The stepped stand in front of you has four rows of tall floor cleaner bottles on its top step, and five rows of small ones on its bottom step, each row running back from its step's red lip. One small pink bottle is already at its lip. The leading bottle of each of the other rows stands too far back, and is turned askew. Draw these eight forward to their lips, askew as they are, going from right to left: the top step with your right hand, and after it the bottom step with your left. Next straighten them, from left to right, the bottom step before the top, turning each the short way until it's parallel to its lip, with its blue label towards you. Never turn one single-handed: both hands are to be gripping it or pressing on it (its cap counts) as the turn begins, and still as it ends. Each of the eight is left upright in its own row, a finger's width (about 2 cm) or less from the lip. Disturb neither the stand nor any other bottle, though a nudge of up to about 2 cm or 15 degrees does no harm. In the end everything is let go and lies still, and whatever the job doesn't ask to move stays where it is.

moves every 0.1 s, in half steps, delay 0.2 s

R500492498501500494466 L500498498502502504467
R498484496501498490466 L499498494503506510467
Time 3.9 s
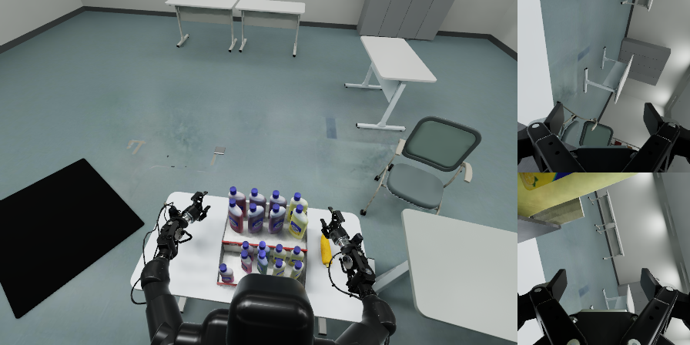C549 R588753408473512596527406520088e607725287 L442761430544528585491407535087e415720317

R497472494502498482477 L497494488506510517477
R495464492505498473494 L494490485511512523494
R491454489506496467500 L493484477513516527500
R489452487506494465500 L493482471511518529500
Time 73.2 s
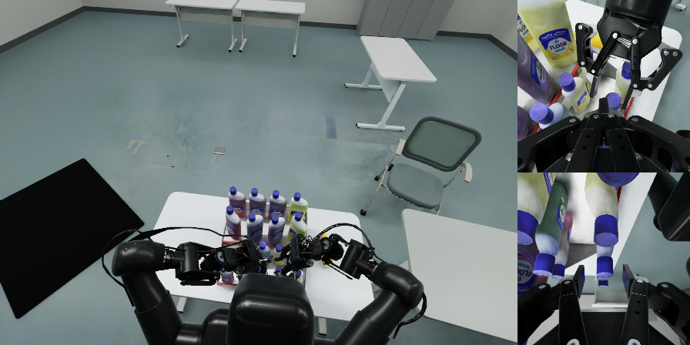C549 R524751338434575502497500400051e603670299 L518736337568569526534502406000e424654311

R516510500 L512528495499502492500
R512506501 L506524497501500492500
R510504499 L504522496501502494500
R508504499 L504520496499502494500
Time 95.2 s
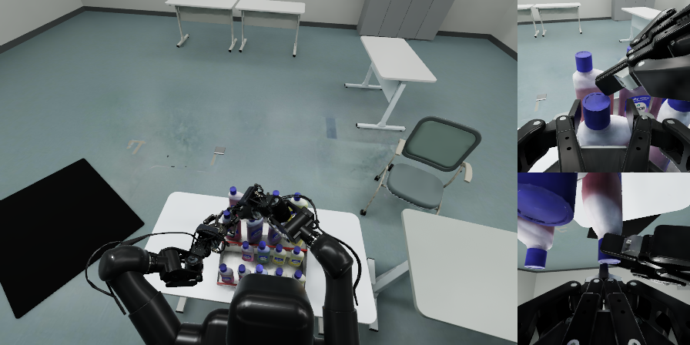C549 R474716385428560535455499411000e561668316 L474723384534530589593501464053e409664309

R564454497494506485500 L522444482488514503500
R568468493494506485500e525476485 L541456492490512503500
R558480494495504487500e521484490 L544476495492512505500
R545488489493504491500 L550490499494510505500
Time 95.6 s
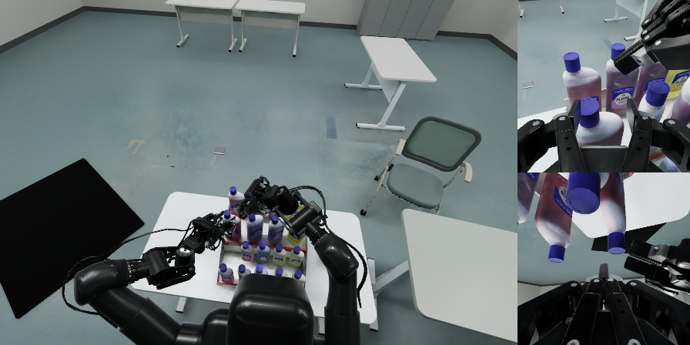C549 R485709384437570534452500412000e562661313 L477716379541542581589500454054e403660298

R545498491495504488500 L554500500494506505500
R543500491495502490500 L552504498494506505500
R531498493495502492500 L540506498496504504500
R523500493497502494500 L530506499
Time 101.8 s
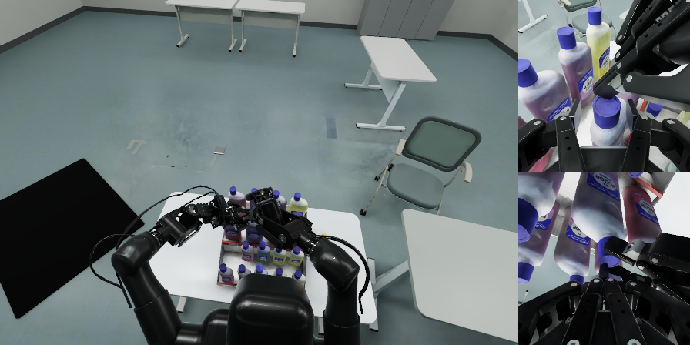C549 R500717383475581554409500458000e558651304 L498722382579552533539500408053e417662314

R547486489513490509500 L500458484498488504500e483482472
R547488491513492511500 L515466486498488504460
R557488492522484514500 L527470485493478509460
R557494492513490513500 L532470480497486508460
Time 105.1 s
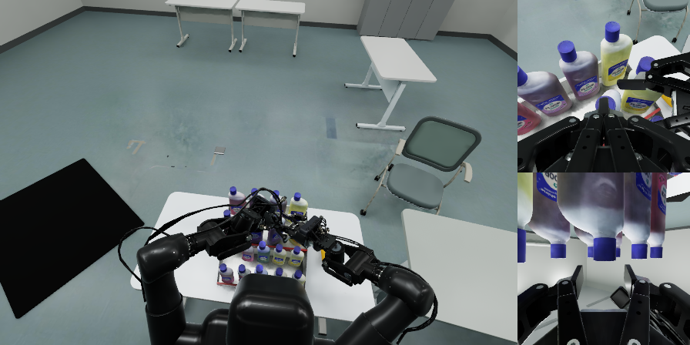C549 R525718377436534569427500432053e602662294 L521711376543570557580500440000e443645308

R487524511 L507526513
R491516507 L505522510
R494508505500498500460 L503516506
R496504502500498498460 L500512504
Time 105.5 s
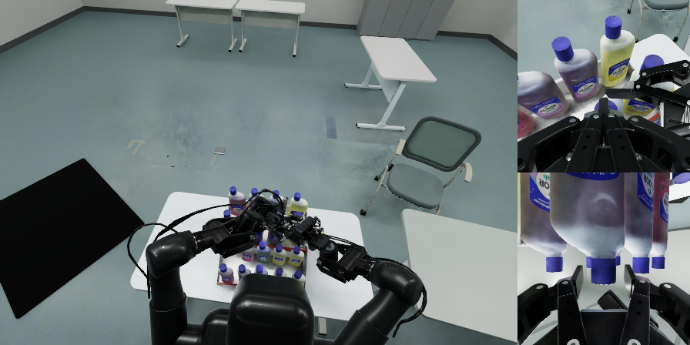C549 R522723380436534569427500432053e599665299 L523716379543571557580500440000e446648311

R498500500500500500470 L498512502
R498500500500500500481 L498516500
R498488500500500500481 L498508500
R498478500498500500481 L498502500
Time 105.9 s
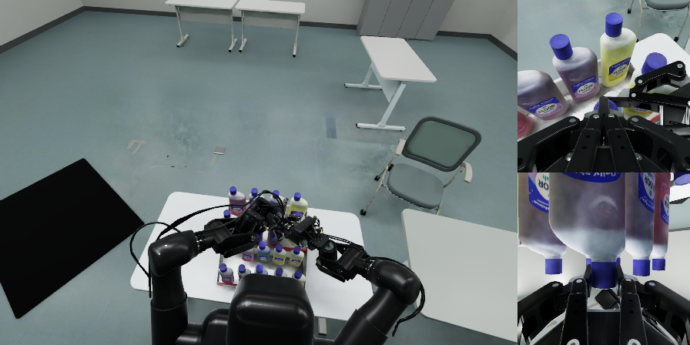C549 R522724380436534569427500431030e599665300 L524718380543570557580500440000e447649312

R498480500
R496480502504506502490 L496498500498506502500
R496480504504514502490 L496496502498514502500
R495480507504524502490 L496496504500522500500
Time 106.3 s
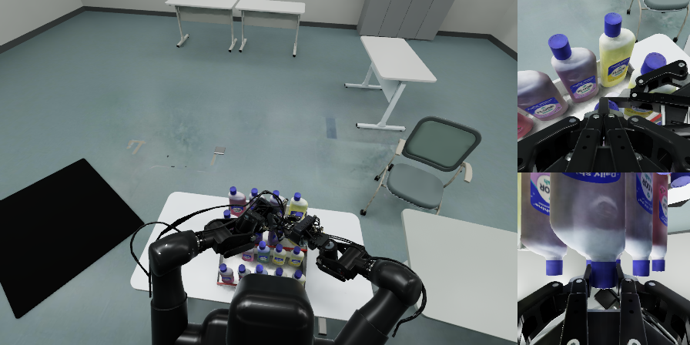C549 R522724380437537568426499432030e598664299 L524718380543570556579500439000e446649312

R492482505504530502490 L495500507500526500500
R490486501504530502490 L491504507498528500500
R488486499504528502490 L491504507498528500500
R488488499502528502490 L491504507498528500500
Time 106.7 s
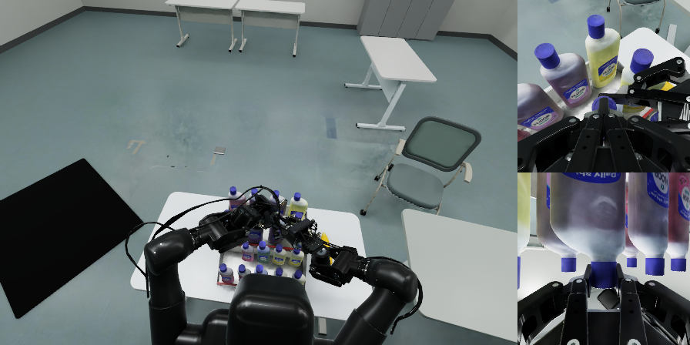C549 R524723381452536580414500449030e595662301 L525717379552570548567501425000e443651314

R488488501502528502490 L491504507498528500500
R486488502504528502490 L491504507498528500500
R486488502504530502490e378444505 L493506507498528500500
R486488502504524498490e377444493 L493506507498524500500
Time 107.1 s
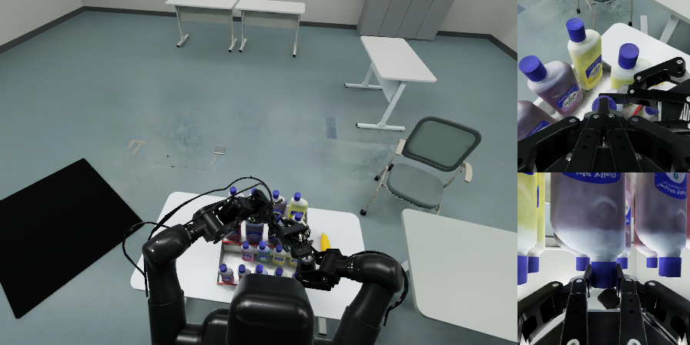C549 R524723381472536589404499471030e585659305 L525717379562571534548501412000e440654317

R484482504508518495490 L497504506500522500500
R486490503506508497490 L499506506500512500500
R490500503 L498512504e491518511
R499504506e484502502 L498514500e487516509
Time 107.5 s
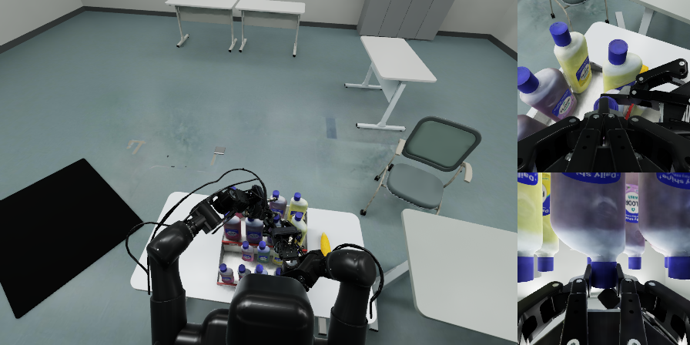C549 R523723381489536593401500488030e566652306 L524717380567571523532500405000e441658320

R497504506e493506507 L494514503
R498500502 L492508505
L494506503
L494506501
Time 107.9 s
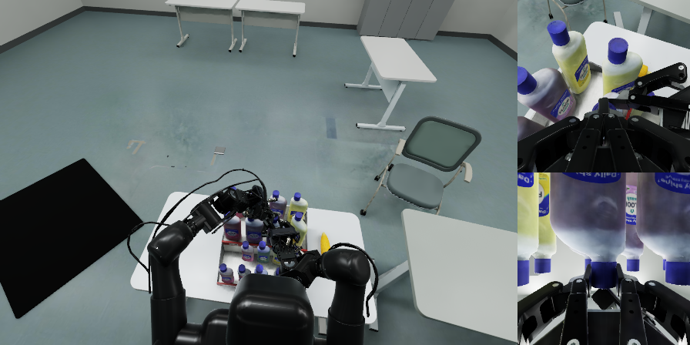C549 R523724382489535593401501488030e563653306 L524718380567571522531500405000e440660321

L494506501
L494506501
L496506500
L496506500
L496506500
R500498502500502502525 L496494502
R500496502500502502525 L496484502
R501478490502498500519 L502472500502498498500
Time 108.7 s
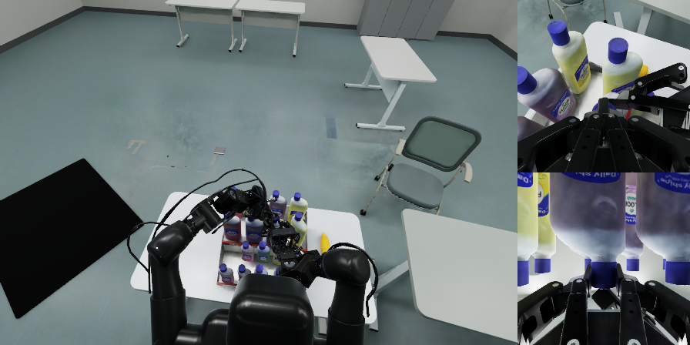C549 R523724382489535593401500488032e563653306 L524718380567571522531500405000e440660321

R501462476 L514462497504500496500
R529450475504494500500e523452449 L536448496505500489500
R558446480506490501500e550452440 L558438500506500485500e513504505
R578466494508494501500 L562460499505502487500e519514512
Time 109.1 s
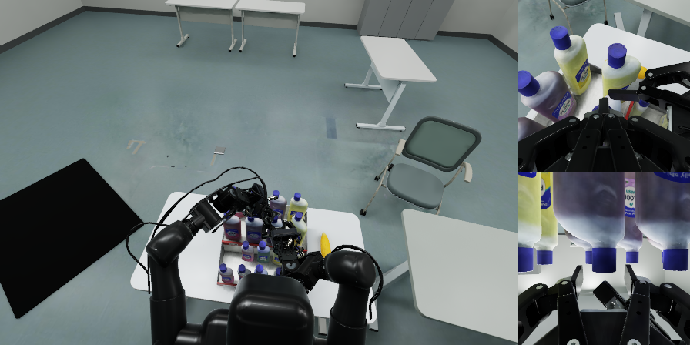C549 R524719379487533593401500486053e566649303 L525714380568570523532500405000e440659321

R573492504506496501500 L551488505503500490500
R565510507500498502500 L543500503501500494500
R551508505500498502500 L536494500501500494500
R540508502500498502500 L528498503501500494500
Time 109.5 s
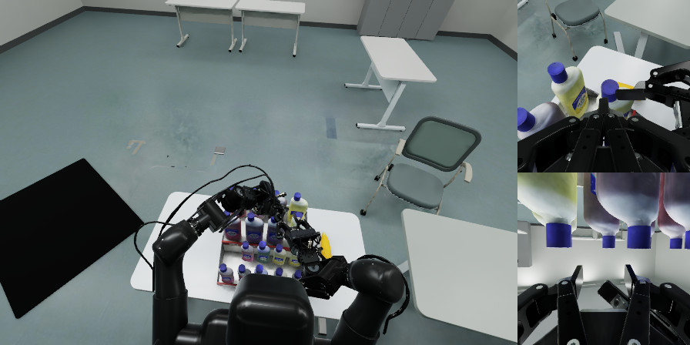C549 R537713378482528594402501481053e577646296 L536707380573563525532500405000e444661322

R532512501500498500500 L521502504501500494500
R526510501500498500500 L516504502
R520508502e538520498 L514502502502500496500
R518506502502498500500e540522498 L514500502e499516508
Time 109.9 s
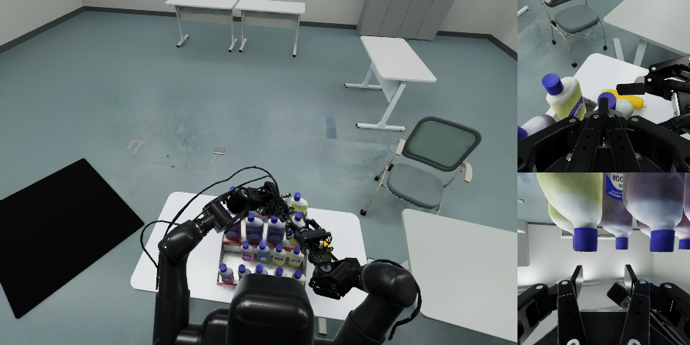C549 R544714379480527594402500479053e585647294 L541708381575561525532500405000e446663323

R520508502 L510500501e497516508
R520508502 L508502503500500496500
R514506502 L508502503
R512506503500498502500e536522494 L508500503
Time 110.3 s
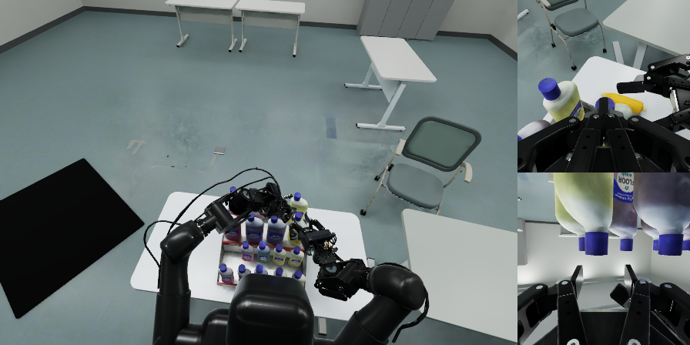C549 R548715379478526594403500477053e591651294 L543708381577559525532500405000e447665324

R508506501e532520495 L506498501
R510504501 L504496502
L502496500
L502496500
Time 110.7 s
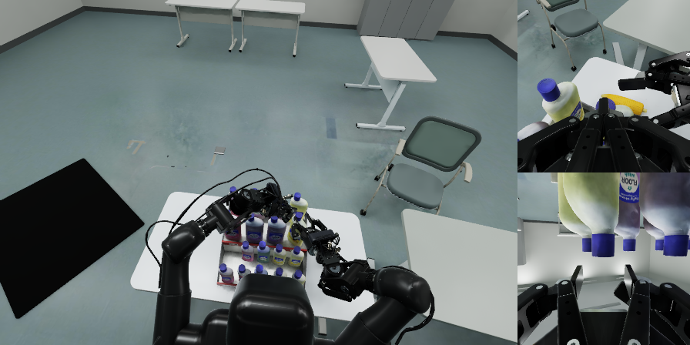C549 R550716379477526594403500476053e595653293 L544709382577559526532500405000e447666325

L502496500
L502496500
L502496500
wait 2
R497514510 L510514503
R494528521 L519528506
R492536523 L523538506
R492536521e507540529 L521536506
R494528515e516538520 L515528504
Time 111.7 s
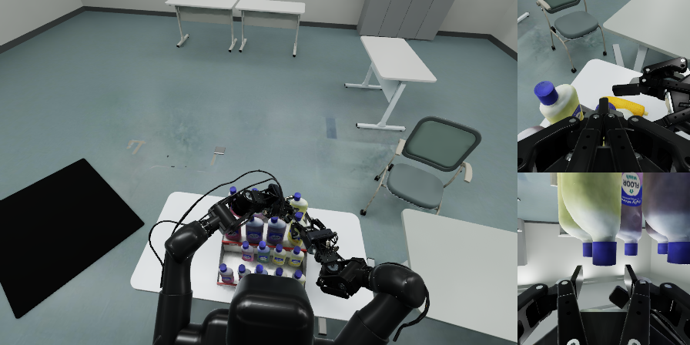C549 R549719382478526594403499477053e594655296 L547712383578558526532500405000e449668326

R503522510 L510524503
R502510504500502500460 L504518502
R500504502500500498460 L500518500
R498502500500498500469e520516496 L500516500
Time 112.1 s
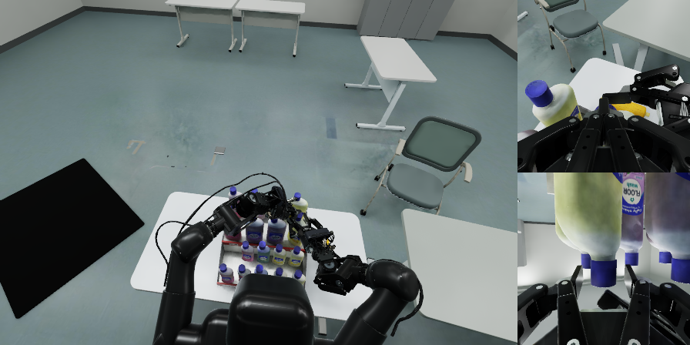C549 R549724385478526594403500477047e595661300 L550716383577558526532500405000e452671327

R498502500500500500481e524520495 L500518498
R504492500498502502481 L500510498e492512505
R500480498500500500481 L498504498e492510505
R498480496502492500490 L496500498500494500500
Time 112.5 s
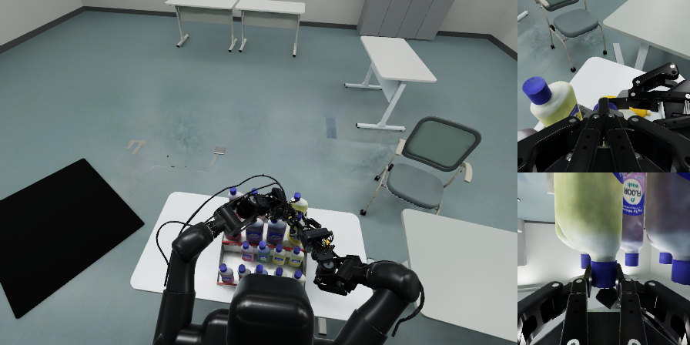C549 R548724385478526594403500477030e597663299 L550718383577558526532500405000e452672327

R496480498504482502490 L494496499500486500500
R500482498504474502490e552522462 L495498490498480500500
R504484498504470500490e554528458 L495500488500476502500
R508486497504470502490 L495504487500476502500
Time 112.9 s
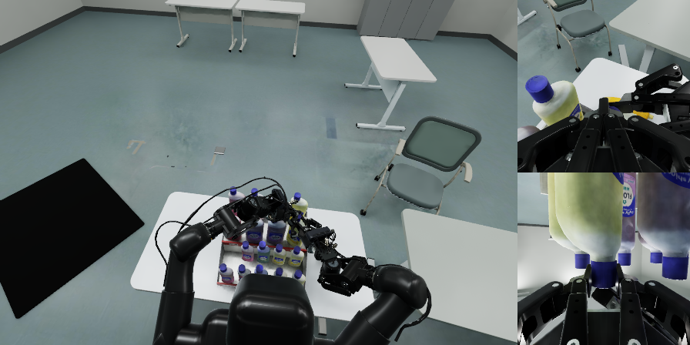C549 R547723383468528591406500467030e601662296 L550717383576557532539500408000e450672327

R508486499504470502490 L495502487500476500500
R508488499504470502490 L495504487500476502500
R508490499504470500490 L496504484498476502500
R510490499504468500490 L498504484498476502500
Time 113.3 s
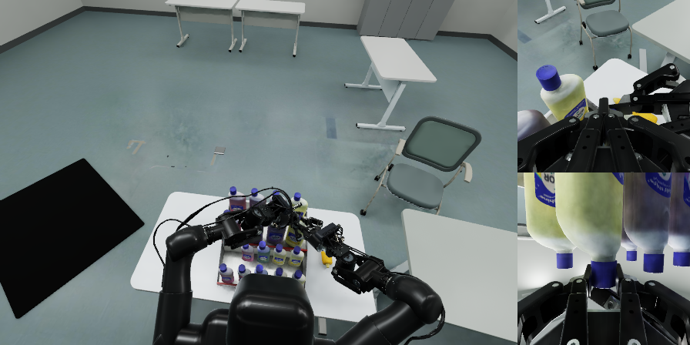C549 R545722381446528580417498445030e608666290 L549717382568557546556500417000e448670327

R508490499504468500490 L500506482500476502500
R508492501504474500490 L500506484500478502500
R504492502504478500490 L502508484500484502500
R505498506504490500490 L505510487500492502500e524472483
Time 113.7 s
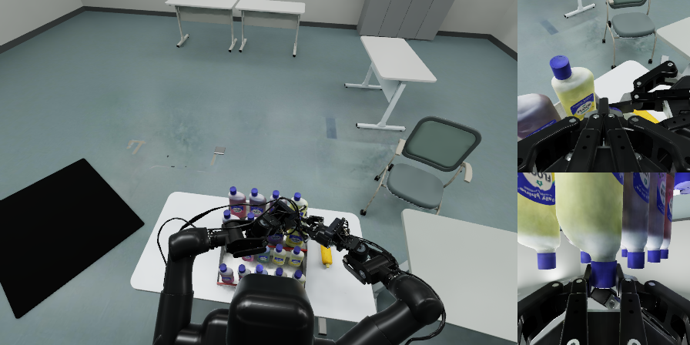C549 R545722379428528564433498426030e610669290 L547717381558557558571499430000e451668326

R505504508e510522499 L505514489e520470482
R503504506e512522497 L503510492
R507504507 L503510494
R507502507 L502508496
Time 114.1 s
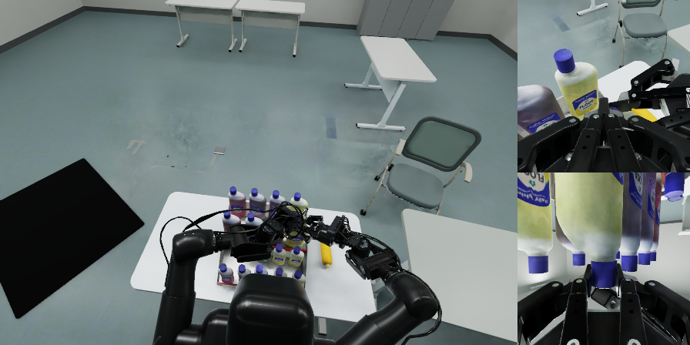C549 R545724378423528558440499420030e610672292 L547718379554557562576500434000e454664324

R507502505 L502508496e507490493
R507502505 L502508496e507490493
R507502505 L501506494
R507502505 L501508494
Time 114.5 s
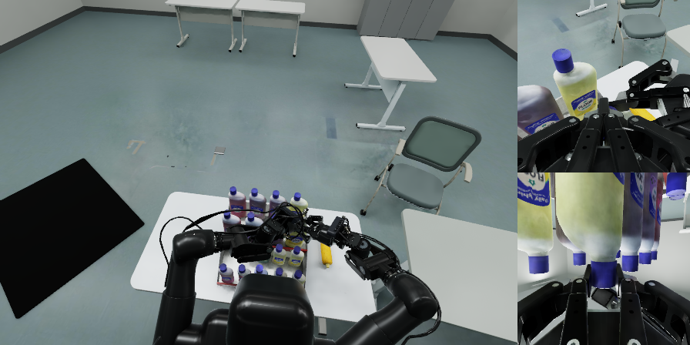C549 R545724378423526558439499421030e610673292 L548718379554556562575500434000e455663323

R509502505 L501508494
R508502503 L501506494
R506500503 L502506496
R506500503 L500506496
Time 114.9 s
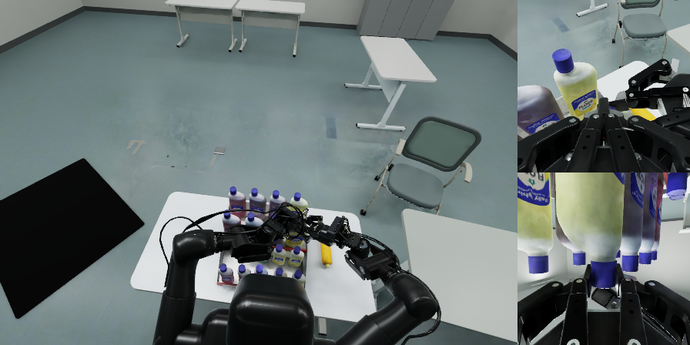C549 R545724378423526558439500420030e610673292 L548718379554556562575500434000e455663323

R506502503 L500506496
R504502504 L500508496
R504500502500502500525 L500496496
R504500502500500500525 L500484496
R508494495498504498519 L479478496498502502500
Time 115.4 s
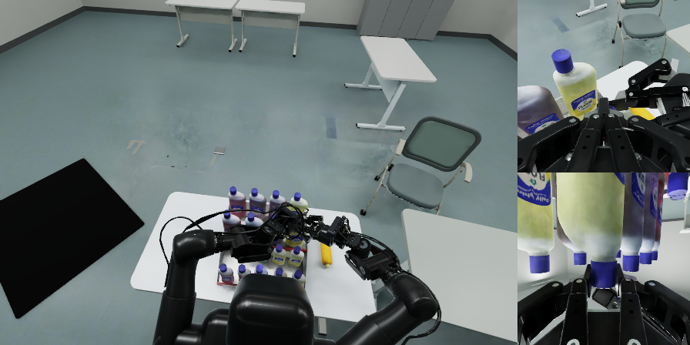C549 R545724379424526559439500421032e611673291 L548718379554557562575500434000e455662322

R507488489496506496500 L458472501500502500500e464464480
R510480485498506496500 L438470503500502500500e447460476
R512480483498508496500 L430464502502502500500
R510484483498508496500 L438468503
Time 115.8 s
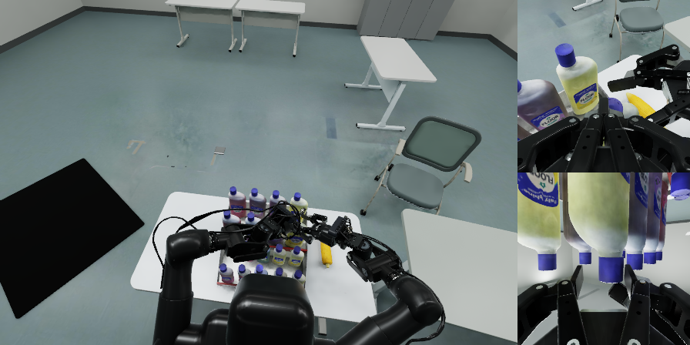C549 R547722378427529562436500424053e612671289 L543716377555560559573500432000e451659320

R510484481498506496500 L436474503500502498500
R514484480496506496500 L430476502
R514482480498506498500e516500462 L424476504500500500500
R514482480498506498500e516502462 L426476502
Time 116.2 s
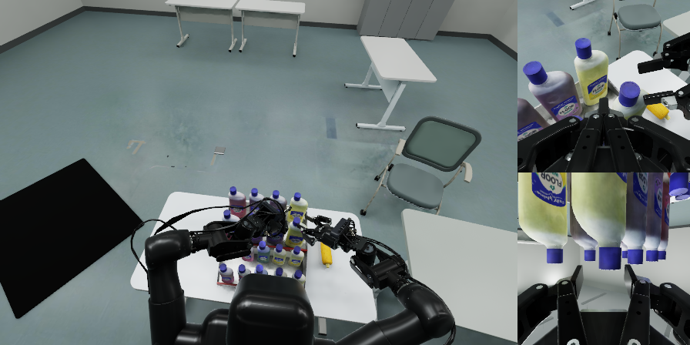C549 R551720375432532565431500428053e614669282 L530712376556560557571500430000e438655317

R514484478496508498500 L424476502502502498500
R514482480498506496500 L426478502
R514484478498506496500 L424480502500500498540
R516484480498506496500 L426480500500502500540
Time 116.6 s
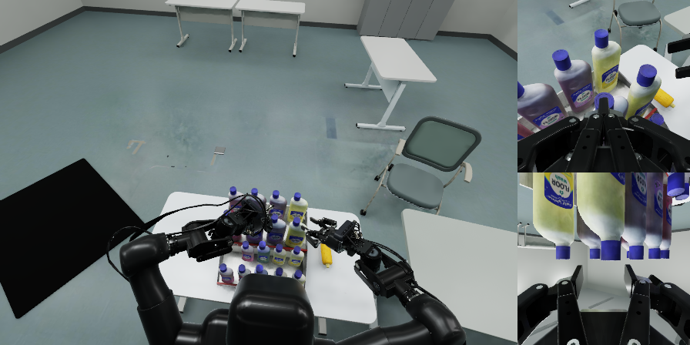C549 R554717372436536568427500432053e616668275 L516710375557561555569500428000e425654312

R514484478498506498500 L426480502500500500540
R514486478498508498500 L426482500500500498526
R514488476496506498500 L424484500500500498513
R514486478496506498500 L424484500500500498505
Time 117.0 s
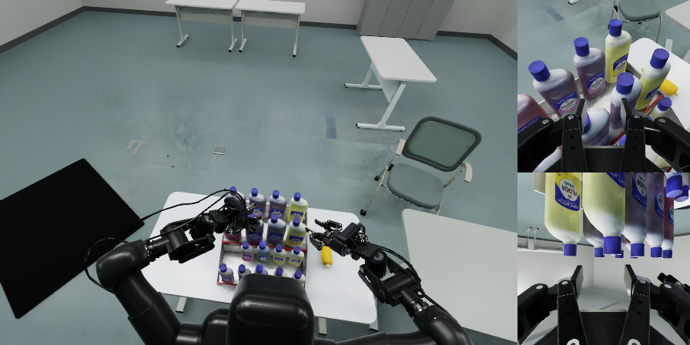C549 R558714368441539571423500436053e618669267 L502708374557562553568501426045e413656305

R516486480498506496500 L426484500500502498500
R516486478498506496500 L424486500
R516486478498508498500 L424488502500500498500
R516486478498508498500 L426490500
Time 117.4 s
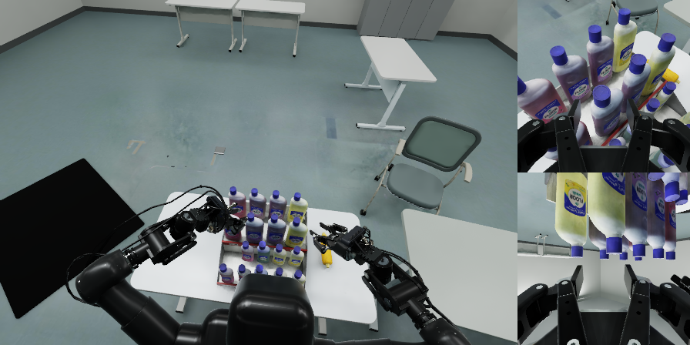C549 R562713364446543573420500441053e619670261 L488706373558563551565500424054e404660298

R514488478496508498500 L430490500500500498500
R512488481498506498500 L437492499
R508490483498504498500 L452492501502500500500
R507494487498504498500 L460494500
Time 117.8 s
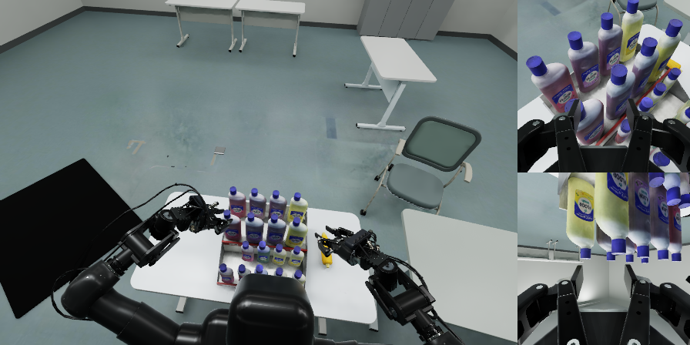C549 R566711360452546575416500446053e620674254 L474706372559564549564500423054e397664291

R505496489498504500500 L468496501500500498500
R503498490498504500500 L472498501
R503498490 L476498501500500500500
R501496492498502498500 L480500500
